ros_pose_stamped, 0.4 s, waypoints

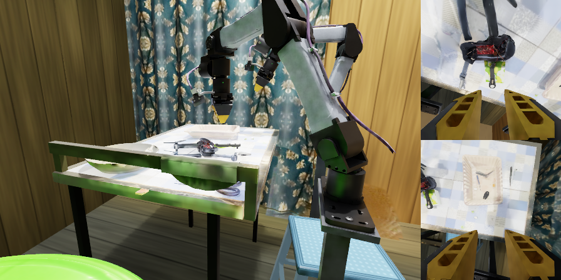R 301 -231 217, 47 12 -87, 25 -97 0, 38. L 346 92 120, 0 1 -100, 50 -86 -1, 31. Camera 77 784 227, 40 -89 -24, -91 -41 0
right_pose: {position: {x: 0.3010, y: -0.2313, z: 0.2171}, orientation: {x: -0.960, y: -0.123, z: -0.250, w: 0.031}}
right_gripper: {position: 0.0381}
left_pose: {position: {x: 0.3458, y: 0.0922, z: 0.1200}, orientation: {x: -0.965, y: -0.261, z: 0.001, w: 0.006}}
left_gripper: {position: 0.0313}

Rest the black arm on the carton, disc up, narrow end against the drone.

finished: true
